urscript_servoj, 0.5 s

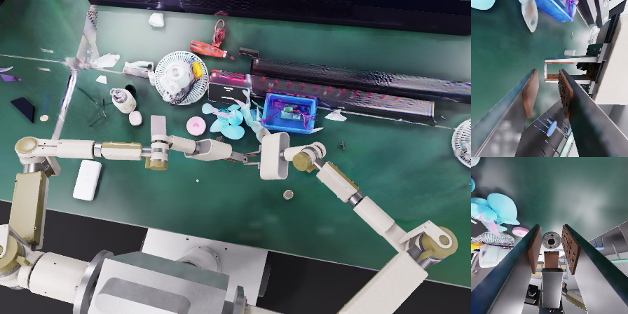R joints -17 53 -93 -71 -53 -57, 454 -106 130, -10 64 -76, -99 -17 -1, 26. L joints 24 66 -100 -71 34 -84, 446 -64 158, 13 -76 -64, 10 -63 77, 26. Camera 205 -121 1420, 19 5 -98, 25 -97 0
servoj([-0.2952, 0.9223, -1.6278, -1.2465, -0.9292, -0.9866]) # right
rq_move(177) # right
servoj([0.4184, 1.1521, -1.7435, -1.2351, 0.6019, -1.4702]) # left
rq_move(176) # left

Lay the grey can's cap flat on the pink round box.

servoj([-0.2948, 0.9154, -1.6332, -1.2529, -0.9331, -0.9824]) # right
rq_move(183) # right
servoj([0.4449, 1.1781, -1.7069, -1.2195, 0.5917, -1.4605]) # left
rq_move(209) # left
